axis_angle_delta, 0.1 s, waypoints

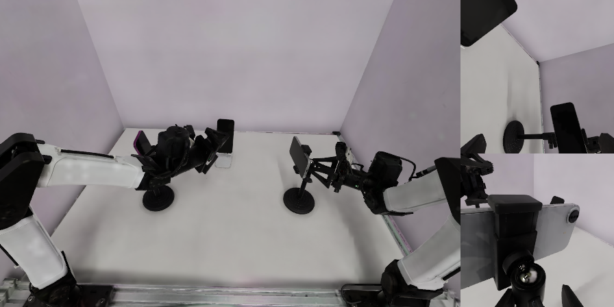R 342 -269 180, 51 86 -7, 86 -51 3, 41. L 367 37 231, 73 -64 -23, -5 -39 92, 94. Camera -171 3 672, 75 0 -66, 1 -100 2

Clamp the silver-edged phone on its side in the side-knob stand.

right position: -1.9 -2.2 0.3; rotation: 0.49 0.39 0.78 2.5; gripper: 5.5
left rotation: -0.59 0.80 -0.08 0.2; gripper: 9.4
